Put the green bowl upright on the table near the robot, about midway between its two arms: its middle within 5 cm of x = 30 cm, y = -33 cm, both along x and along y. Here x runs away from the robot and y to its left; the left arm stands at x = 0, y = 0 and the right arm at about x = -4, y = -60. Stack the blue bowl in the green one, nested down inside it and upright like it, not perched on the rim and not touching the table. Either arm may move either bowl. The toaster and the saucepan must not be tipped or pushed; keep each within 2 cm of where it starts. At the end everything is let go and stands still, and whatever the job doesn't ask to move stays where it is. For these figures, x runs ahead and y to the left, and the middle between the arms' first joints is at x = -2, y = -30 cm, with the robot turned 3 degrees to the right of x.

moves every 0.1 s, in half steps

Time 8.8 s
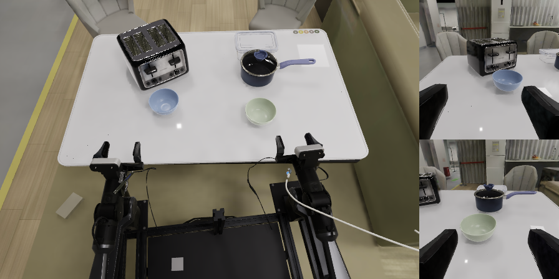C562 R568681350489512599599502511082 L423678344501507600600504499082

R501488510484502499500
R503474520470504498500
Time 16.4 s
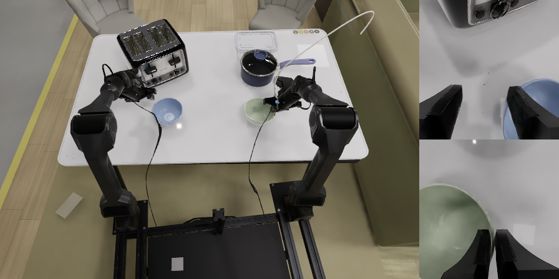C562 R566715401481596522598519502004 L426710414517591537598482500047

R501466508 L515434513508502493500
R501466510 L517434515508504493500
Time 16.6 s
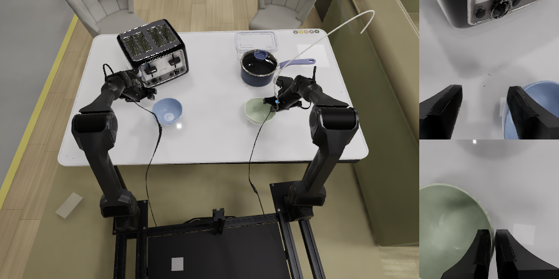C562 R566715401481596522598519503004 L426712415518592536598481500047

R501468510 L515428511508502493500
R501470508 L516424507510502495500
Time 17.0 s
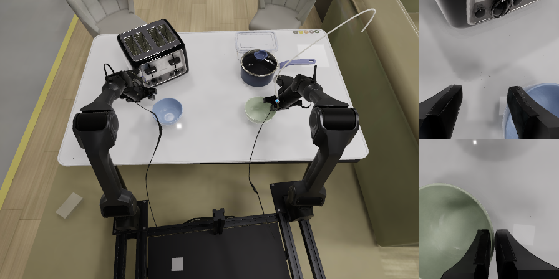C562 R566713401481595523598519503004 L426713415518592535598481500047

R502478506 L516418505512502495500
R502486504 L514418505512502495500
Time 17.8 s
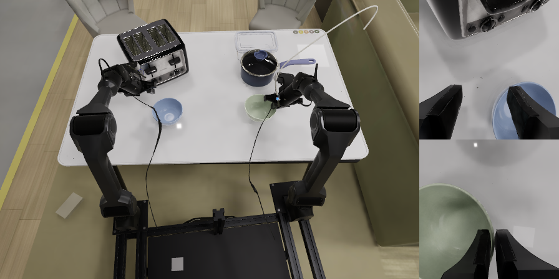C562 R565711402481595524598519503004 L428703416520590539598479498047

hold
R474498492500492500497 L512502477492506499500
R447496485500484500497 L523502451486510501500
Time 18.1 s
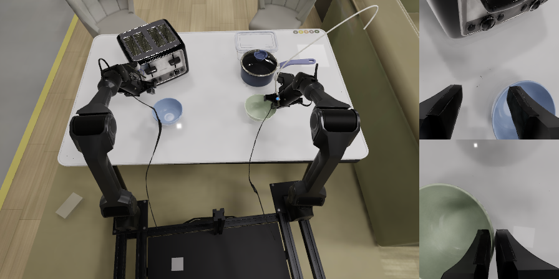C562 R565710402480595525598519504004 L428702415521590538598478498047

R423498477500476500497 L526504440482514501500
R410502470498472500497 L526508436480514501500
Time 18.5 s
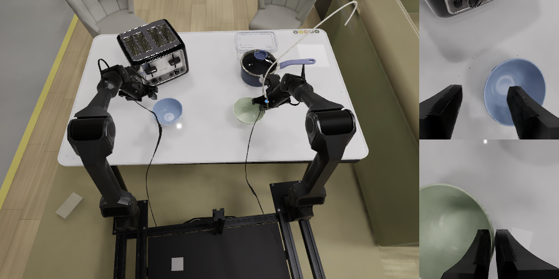C562 R551709399477595522596519518004 L432701407524593529597477494047

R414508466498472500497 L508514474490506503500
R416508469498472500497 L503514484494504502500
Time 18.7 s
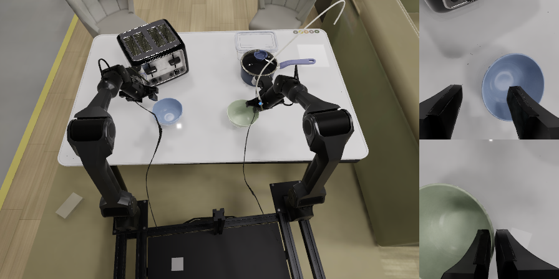C562 R544709397475595521595519525004 L433701406524593528597477493047

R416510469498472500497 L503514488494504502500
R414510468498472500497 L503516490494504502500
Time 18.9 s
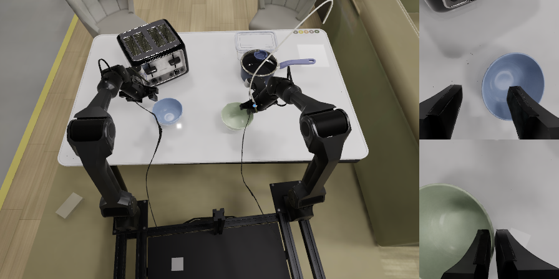C562 R538709395474595519593519532004 L433701405524593528597477493047

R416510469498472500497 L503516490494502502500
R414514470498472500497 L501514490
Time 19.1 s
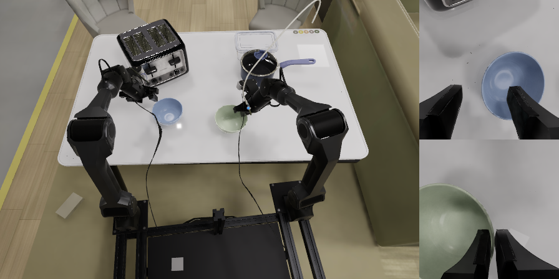C562 R531709393473595517590519539004 L433701405524593527597478493047

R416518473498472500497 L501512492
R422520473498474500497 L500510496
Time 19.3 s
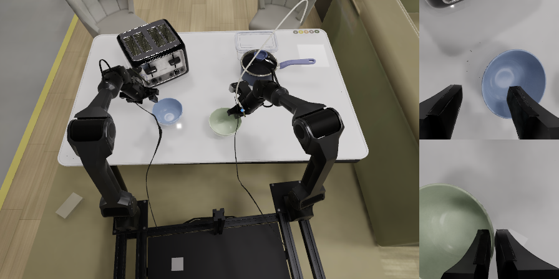C562 R524710391471595515587519545004 L433702404523594526597478493047

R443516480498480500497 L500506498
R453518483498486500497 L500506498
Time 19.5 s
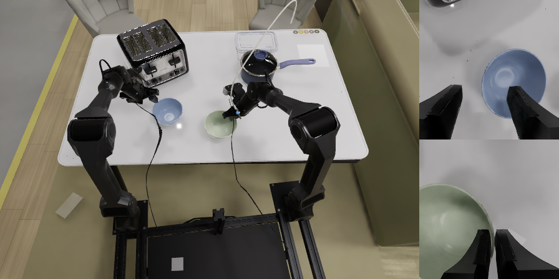C562 R520711389471595513585519549004 L433702404523594526597478492047

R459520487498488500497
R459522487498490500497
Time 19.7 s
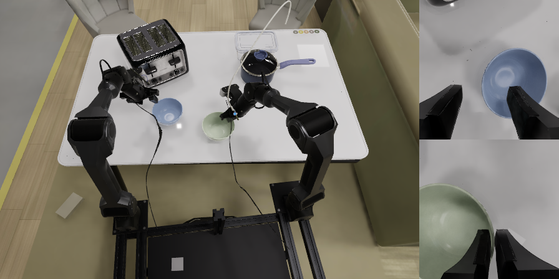C562 R517712388471595512583519552004 L433702404523594525597478493047

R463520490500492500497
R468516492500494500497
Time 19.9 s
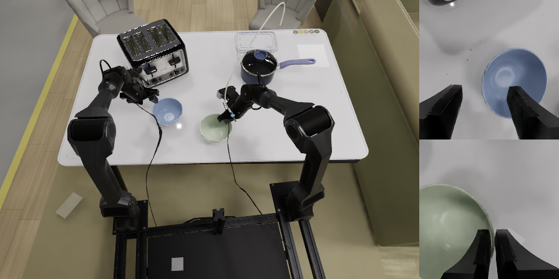C562 R515713387471595511582519553004 L433703404523594525597478493047

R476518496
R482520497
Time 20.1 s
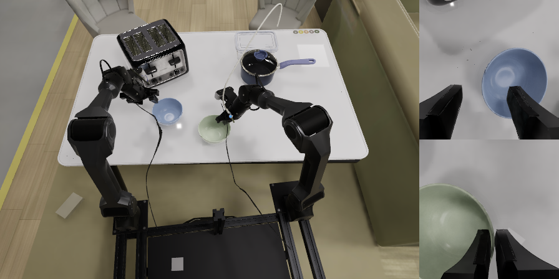C562 R513714387471595510582519554004 L433703404523594525597478493047

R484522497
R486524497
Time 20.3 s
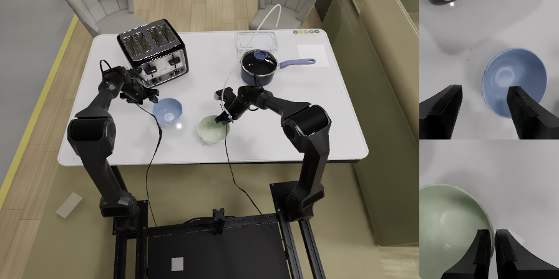C562 R513715387471595511582519554004 L433703404523594525597478493047

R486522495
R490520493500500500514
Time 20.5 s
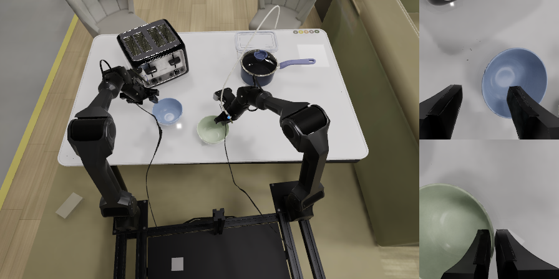C562 R512715387471595511582519554005 L433703404523594525597478493047

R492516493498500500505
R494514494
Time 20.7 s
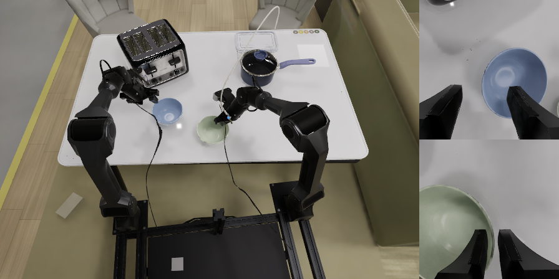C562 R512716387471595512582519554011 L433703404523594525597478493047

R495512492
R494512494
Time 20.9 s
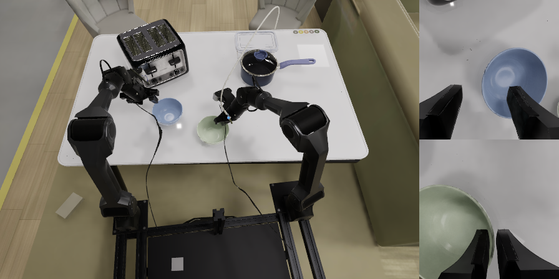C562 R512716387471595511582519554007 L433703404523594525597478493047

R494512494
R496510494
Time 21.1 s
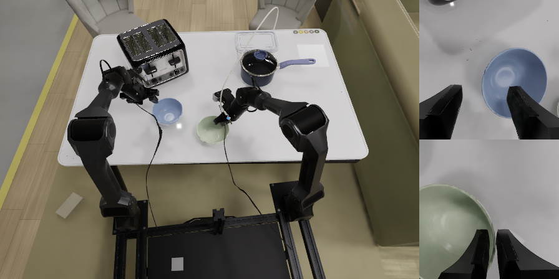C562 R512716387471595511582519554007 L433703404523594525597478493047

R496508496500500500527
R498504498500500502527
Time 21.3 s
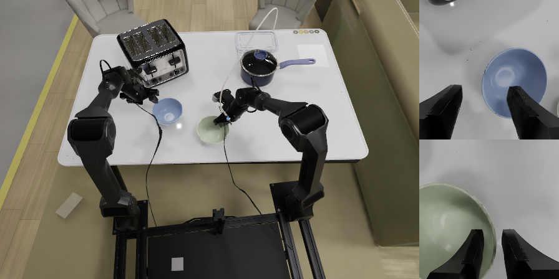C562 R511717387471595511582519555019 L433703404523594525597478493047

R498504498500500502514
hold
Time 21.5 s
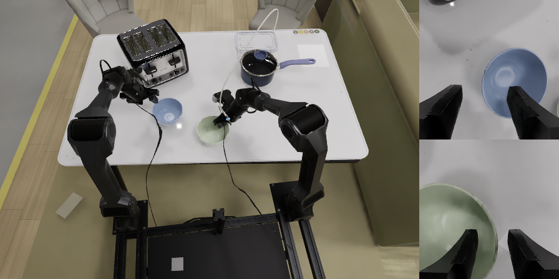C562 R511717386470595511582520554033 L433703404523594525597478493047

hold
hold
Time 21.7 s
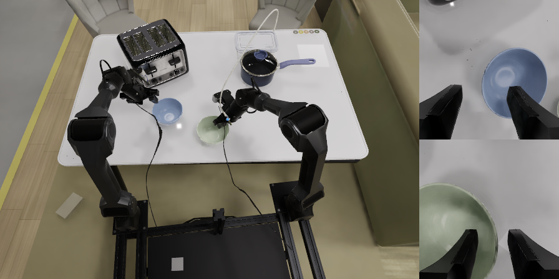C562 R511717386470595511582520554033 L433703404523594525597478493047

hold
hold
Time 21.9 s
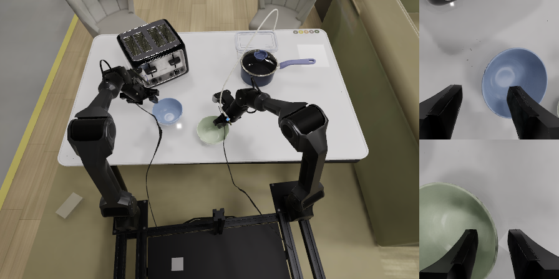C562 R511717386470595511582519555033 L433703404523594525597478493047

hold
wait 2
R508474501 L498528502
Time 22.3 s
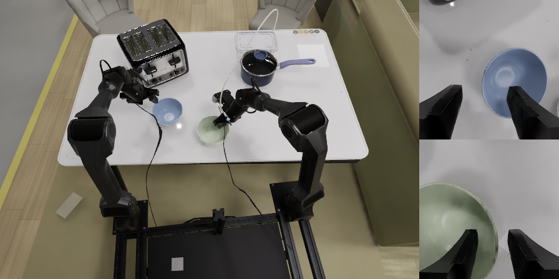C562 R511717386470595511581519555033 L433703404523594525597478493047

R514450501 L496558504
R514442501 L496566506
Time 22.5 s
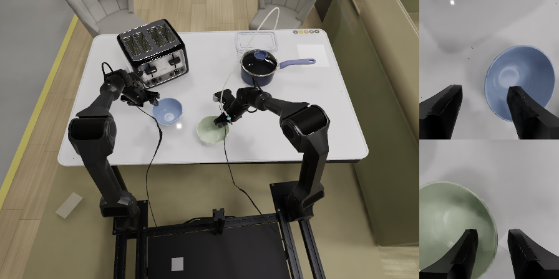C562 R512715386470595510581520554033 L432708403523594524597479492047

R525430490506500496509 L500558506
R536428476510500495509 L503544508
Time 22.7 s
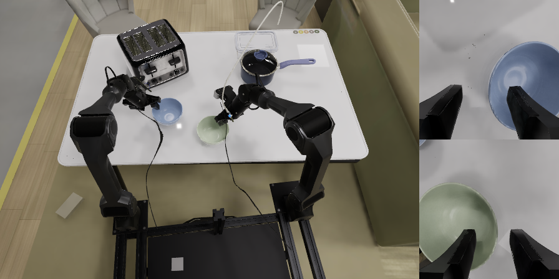C562 R513709386470595512581519555039 L432713403523595524597479492047

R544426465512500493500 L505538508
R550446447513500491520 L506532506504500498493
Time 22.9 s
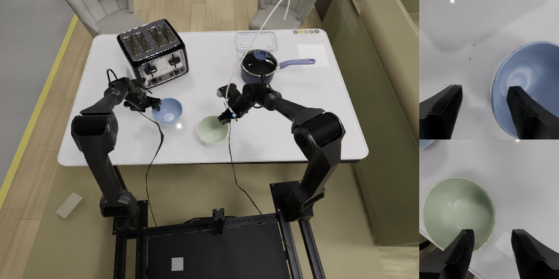C562 R516703383471594516581516556046 L432717404523594524597479492046

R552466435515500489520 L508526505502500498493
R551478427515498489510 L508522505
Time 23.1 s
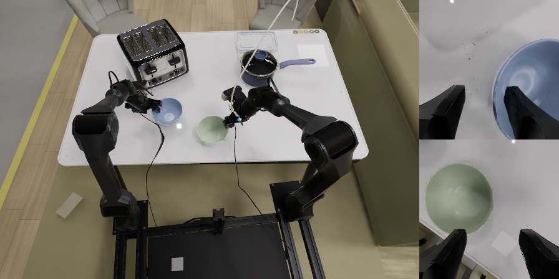C562 R521700376473595519582512556061 L433719404523594524597479492041

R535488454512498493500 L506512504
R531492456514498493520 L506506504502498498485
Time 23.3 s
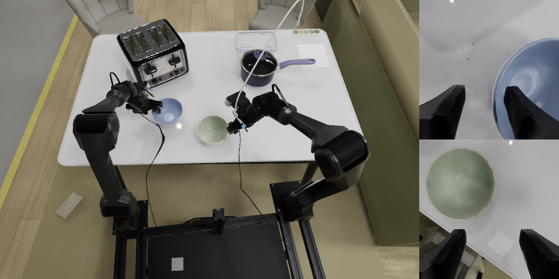C562 R524698371475594521581509558066 L433720404523594524597479492037

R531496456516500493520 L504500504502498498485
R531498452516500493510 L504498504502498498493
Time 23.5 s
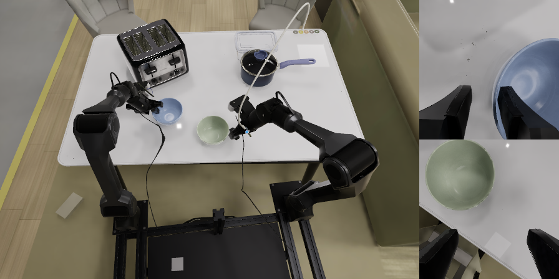C562 R527697366476594525581505558080 L433720404523594524597479492027

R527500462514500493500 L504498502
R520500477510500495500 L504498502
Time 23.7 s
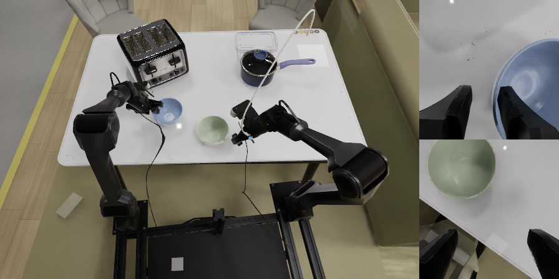C562 R529697362477593528581503559081 L433721404523594525597478492026

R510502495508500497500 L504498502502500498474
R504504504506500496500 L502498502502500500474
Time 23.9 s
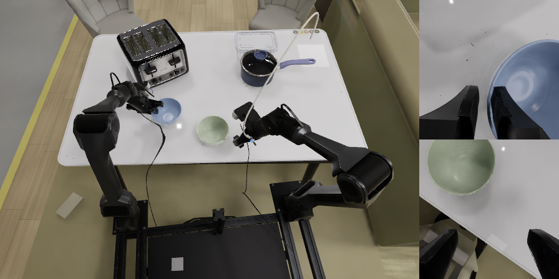C562 R530697361477593529581502558081 L434721404523594525597478492008

R499504510 L500498500500500500489
R499504512
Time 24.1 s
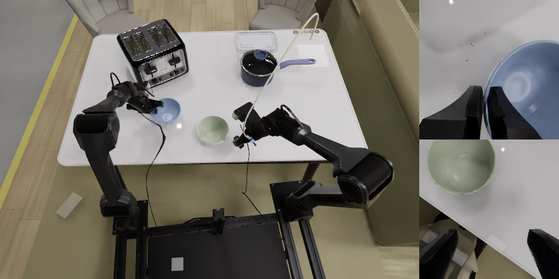C562 R530697361477593530581501559081 L434721404523594525597478492003

R499504512
R499504512
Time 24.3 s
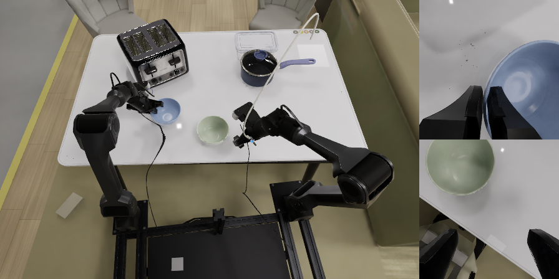C562 R530696361477593530581501559081 L434721404523594525597478492003

R499504510
R500504506
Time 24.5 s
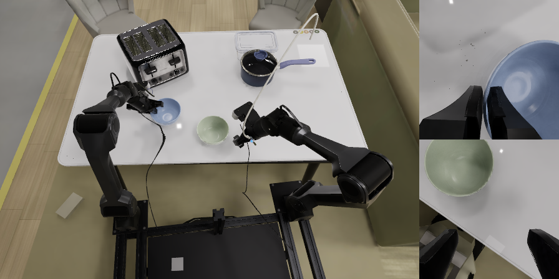C562 R530697362478592531581500559081 L434721404523594525597478492003

R498504504
hold
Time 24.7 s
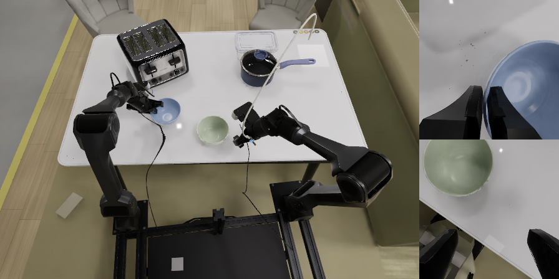C562 R530697362479593531581499559081 L434721404523594525597478492003

L500488500
L500480500
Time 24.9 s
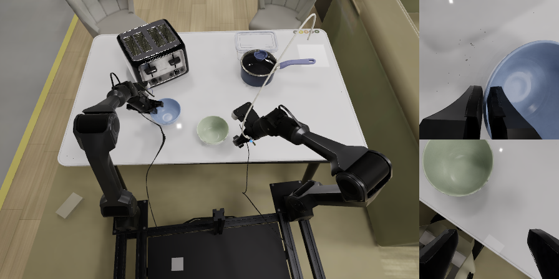C562 R530697362479593531581499559081 L434721404523594524597478492003

L500478500
L500472504
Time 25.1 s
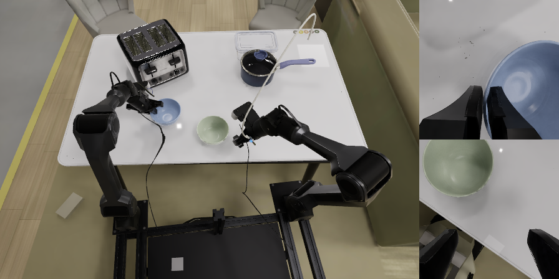C562 R530697362478593531581499559081 L434720403524594523597478492003

L498470506
L498470506
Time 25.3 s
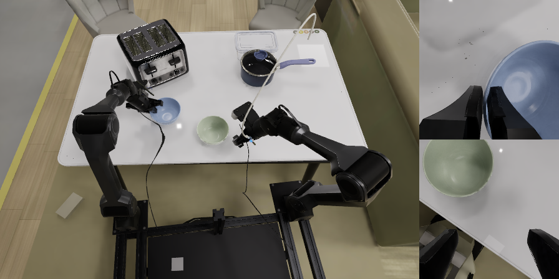C562 R529697362478593531581499559081 L434718403524594523597478492003

L498470506
L498470506
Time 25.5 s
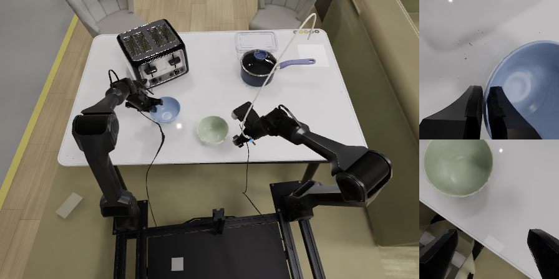C562 R529697362478593531581499559081 L434717403524594523597478492003

L498474506
L498480504
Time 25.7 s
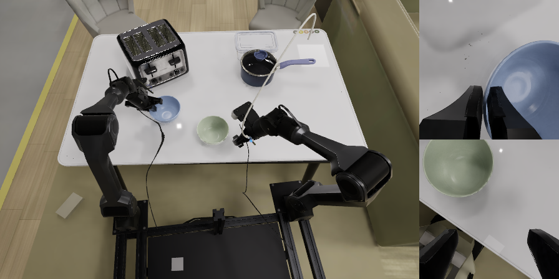C562 R529697362478593531581499559081 L434715404524594523597478492003

L498484504
L498486504
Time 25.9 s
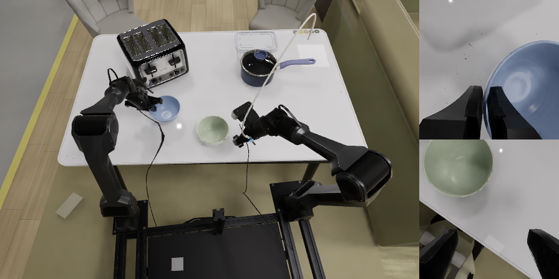C562 R529697362478593531581499559081 L434715403524594523597478492003

L498488506
L498488506
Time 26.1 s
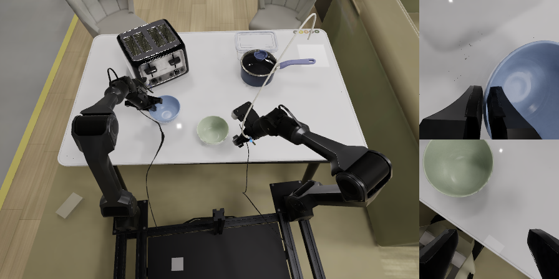C562 R529697362478593531581499559081 L434715404523594524597478492003

L498490504
L498494502
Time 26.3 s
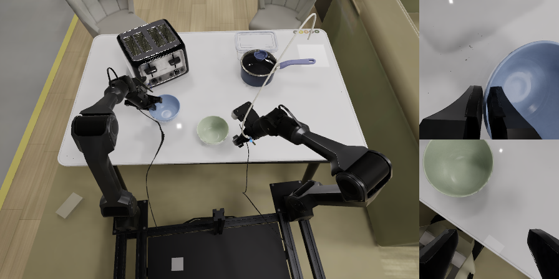C562 R529697362478593531581499559081 L434714404523594524597478492003

hold
hold
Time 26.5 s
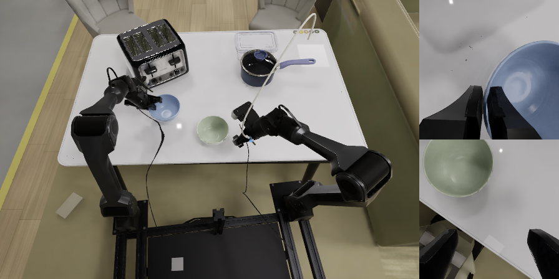C562 R529697362478593531581499559081 L434714404523594524597478492003

hold
L520484493502506500498
L541470487502514500498
